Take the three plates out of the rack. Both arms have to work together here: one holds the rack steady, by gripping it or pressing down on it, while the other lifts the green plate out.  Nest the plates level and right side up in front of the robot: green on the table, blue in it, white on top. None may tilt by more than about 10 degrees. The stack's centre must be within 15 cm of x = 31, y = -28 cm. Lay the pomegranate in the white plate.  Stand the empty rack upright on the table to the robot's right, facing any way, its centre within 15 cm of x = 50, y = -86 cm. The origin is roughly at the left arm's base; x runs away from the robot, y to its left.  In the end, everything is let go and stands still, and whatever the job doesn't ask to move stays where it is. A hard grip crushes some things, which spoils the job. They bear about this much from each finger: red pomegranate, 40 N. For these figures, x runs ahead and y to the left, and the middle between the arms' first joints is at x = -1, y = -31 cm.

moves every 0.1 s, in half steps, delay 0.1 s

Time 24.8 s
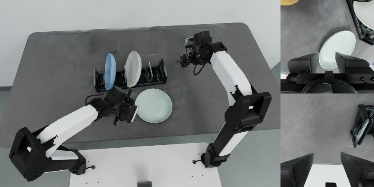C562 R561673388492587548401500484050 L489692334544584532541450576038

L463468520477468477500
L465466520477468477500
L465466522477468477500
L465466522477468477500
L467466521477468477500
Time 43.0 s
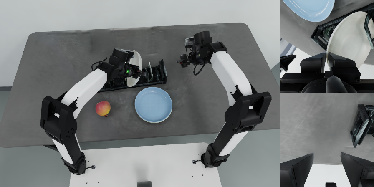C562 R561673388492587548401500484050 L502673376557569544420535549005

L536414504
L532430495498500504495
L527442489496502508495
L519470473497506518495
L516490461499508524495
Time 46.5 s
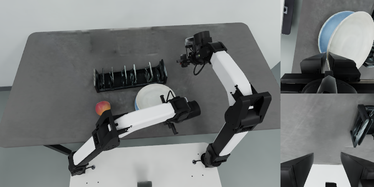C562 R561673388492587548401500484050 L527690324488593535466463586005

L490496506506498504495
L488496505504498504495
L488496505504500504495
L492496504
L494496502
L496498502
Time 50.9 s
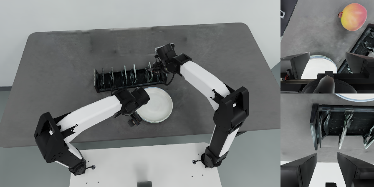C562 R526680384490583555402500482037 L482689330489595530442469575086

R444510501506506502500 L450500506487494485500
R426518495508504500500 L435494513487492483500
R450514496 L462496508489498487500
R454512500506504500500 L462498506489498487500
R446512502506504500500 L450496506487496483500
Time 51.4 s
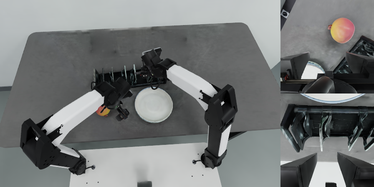C562 R513683383490580559401500483037 L469688333495597523435480573086

R434518495506502500500 L442494509487494483500
R450516496 L462496506489498487500
R466512504504506500500 L474502503491500488500
R472512507504506500500 L480502503493500488500
R474516503 L482502503494500490500
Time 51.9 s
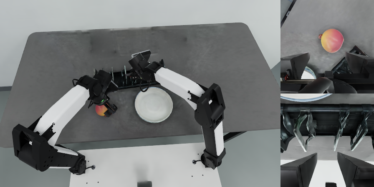C562 R500685382489578561401500483037 L457688336500599515429489570086

R478514501 L488502501494500490500
R484510503502502500500 L492502500494502490500
R488510503 L496502500494502492500
R492508504 L502502500496502492500
R492510504 L504504500498502492500
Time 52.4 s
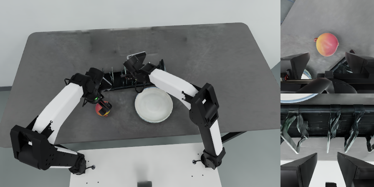C562 R495687382489578562401499483037 L452688337503599512427493568086

R492512506502502498500 L502504502498502492500
R490514506 L502506502498500492500
R494512506 L506504502498500492500
R498506504 L510502500498502492500
R502504504 L510502500498502494500
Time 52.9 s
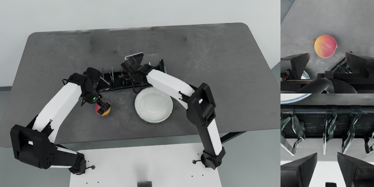C562 R493689383489577562401499483037 L450689337504599511427495568086

R502504504 L510500500500502494500
R502506502 L510500500500502494500
R502506502 L510498500500502494500
R502504502 L508500500
L506500500
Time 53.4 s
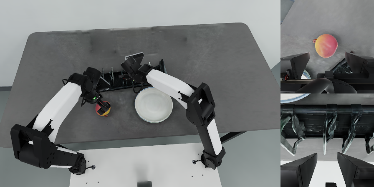C562 R493689383490577563401500484037 L451689337505599511427496568086

hold
hold
hold
R502510508 L502510500
R503518518502502500500 L502522502
R503534532 L504542504
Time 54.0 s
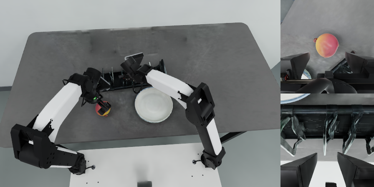C562 R493690384490577563401500485037 L451691337506599511427497568086

R500544542 L506554508
R498540538 L508560510
R497530528 L507560512
R495512516 L506548510
R496504506 L506534508
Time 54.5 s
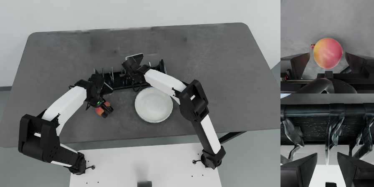C562 R493699391492577564401501486037 L452704338506599510428498569086

R498500502498498500464 L504516506502500498471
R498500500498498500464 L502506502500500500471
R500502498498498500478 L500502500500500500482
R500504498498498500495 L500502500500500500486
R498504498498498500495 L500502500500500500487
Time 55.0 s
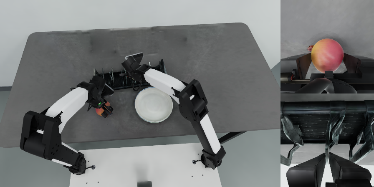C562 R493699392492576564401501486005 L453707339507599511427497569071

L500502500500500500488
L500502500500500500488
R502492498 L502492500
R502484500 L502482500
R516470501 L516466501
R530456503 L530450503
R556450507 L552448508
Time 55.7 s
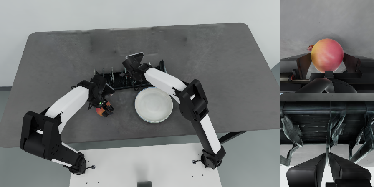C562 R494698391491579561401500485005 L455704339507599510428498570070

R569446515508502500496 L560456507
R561446523510504502496 L556466505
R559448525512504507496 L558470505
R559452523514502509496 L564472507
R565452523514500507496 L570472509
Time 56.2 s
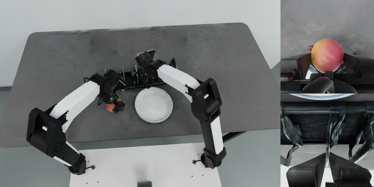C562 R510695391493581558401502485005 L469696340507599510429498570070

R539452526516502507496 L542480506
R539452526514502507496 L542480506
R547454522514500509496 L554478508
R567454525514502507496 L574474511
R545454526516502505496 L544480506
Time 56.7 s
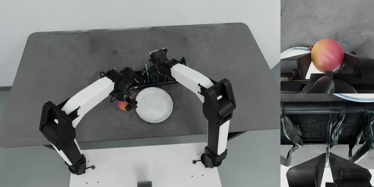C562 R525693392492582557401502485005 L484692341507599510429498570070

R539454526516500507496 L540486506
R547454522514500507496 L554486506
R567452527514502507496 L574486509
R547454526516502503496 L546488504
R541456524516500505496 L540494506
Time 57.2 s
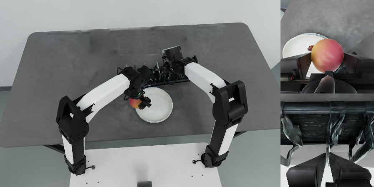C562 R540691394494581558401502486005 L498690342507599510429498570070

R547456522514498507496 L552498508500496500490
R567454525514500507496 L572502511
R547456526516502503496 L546498504
R543458524516500503496 L534502504
R547458522514498505496 L534506508
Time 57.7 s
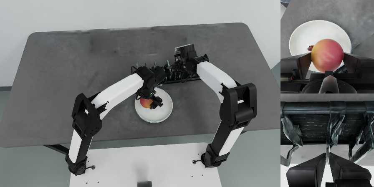C562 R553690395494581558401502486005 L510691343508599509428499570070

R569456523514500505496 L546512510
R547460522516502503496 L528506505
R543466518514500503496 L514506505
R547468518514496505496 L508512508
R571464521516498503496 L512520509
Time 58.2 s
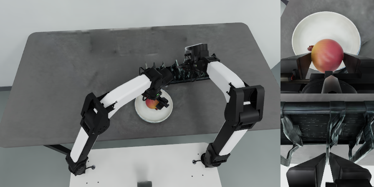C562 R566689395492581558401500486005 L517695343507599509428499569070

R547462522516500501496 L510510506
R541464522516498503496 L504510506
R547468520514496505496 L500512506
R571470521514498503496 L500516506
R549470520514500499496 L500508508
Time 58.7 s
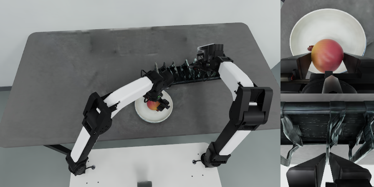C562 R581690396492581558401500487005 L518699343507599509428499569070

R541472520514498501496 L500504508
R547472520514496503496 L500502508
R573474521514498503496 L498504506
R551470522514498499496 L498502508
R543472520514496501496 L500500508
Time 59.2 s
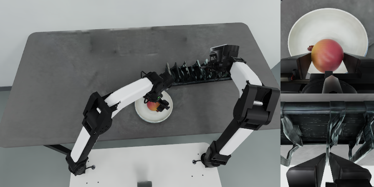C562 R596691396493581559401500488005 L518701343507599509428499569070

R547474520514494503496 L500500508
R571476519512496503496 L498500508
R551472518512498499496 L498500508
R541472518512496501496 L500500508
R547474518512494503496 L500500506
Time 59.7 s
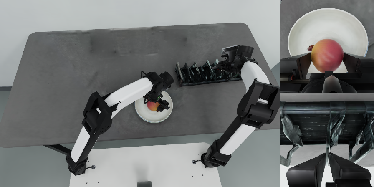C562 R609692396493581559401500488005 L518701344507599509428499569070

R569476517512496503496 L498500506
R571482515512498499496 L498498504
R553484518512496501496 L500498504
R537484520512494503496 L498500502
R521488519512494503496
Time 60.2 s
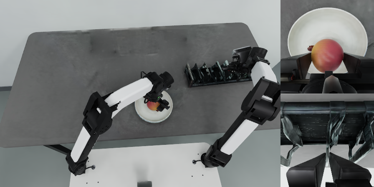C562 R624695396493581559401500488005 L518701344507599510428498569070

R513492517512494501496
R505492518514494501496
R503484520514496501496
R499482520512496501496
R499488518512498501496
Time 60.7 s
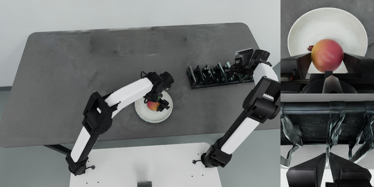C562 R627698397491580559401499487005 L518701344507599510428498569070

R499492516510498500496
R499496516510498498496
R499500514508498498496
R499502512506500498496
R500500510
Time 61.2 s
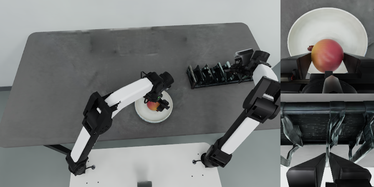C562 R627698397491578562401499486005 L518701344507599510428498569070

R500500510
R500500510
R498500510
R500500510
R500500510
R498500510
R498500510
R500500510504500498530 L500498500500500500518
R500500510504500498530 L500500500500500500518
R498498508502500500521 L502500498500500500513
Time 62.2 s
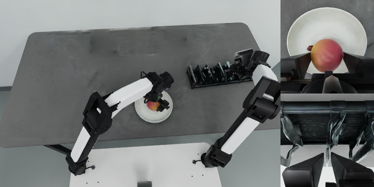C562 R627699398491578562401500486021 L518701345506599511427497569080

R500496504 L504502494
L506502492
L506502492
L504502494
hold
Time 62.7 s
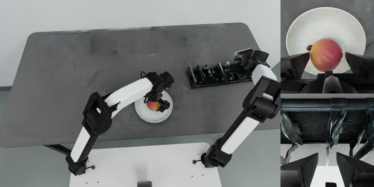C562 R627699399491577563401500486033 L518701345506599512427497569086

hold
R500496496 L498492498
R500494494 L498484498
R503482484 L496462496
R503468474 L494444492
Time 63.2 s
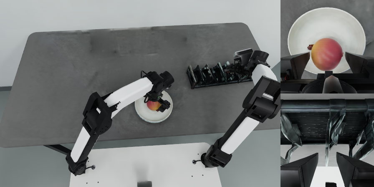C562 R627699398491578562401500486033 L518699344507599511427497569086

R502452460 L485428483
R494444450 L475422475
R488446445 L467430470
R486454447 L463440468
R488468459 L469460473
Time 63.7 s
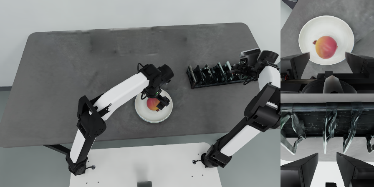C562 R626687388492577563401500487033 L514683341507599512427497569086

R489478471 L475476477
R493490486 L487492487
R496494494 L492498494
R498496496 L496500496
R498496496
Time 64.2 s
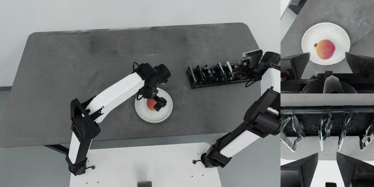C562 R625684384491578562401500487033 L511678337507599511427497569086

R498496498
R498494498
R500496500
hold
hold
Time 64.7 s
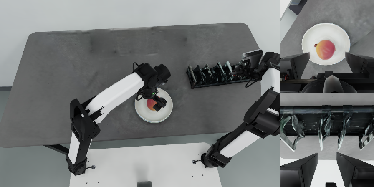C562 R625684384491577563401500486033 L510678337507599511427497569086

hold
hold
hold
hold
hold
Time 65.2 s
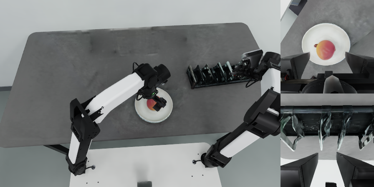C562 R625684384491577563401500486033 L510678337507599511427497569086

hold
hold
hold
hold
hold
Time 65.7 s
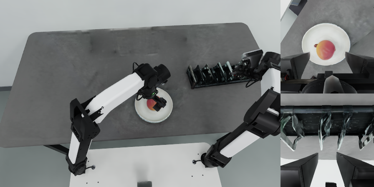C562 R625684384491577563401500486033 L510678337507599511427497569086

hold
hold
hold
hold
hold
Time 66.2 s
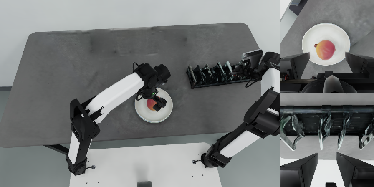C562 R625684384491577563401500486033 L510678337507599511427497569086

done
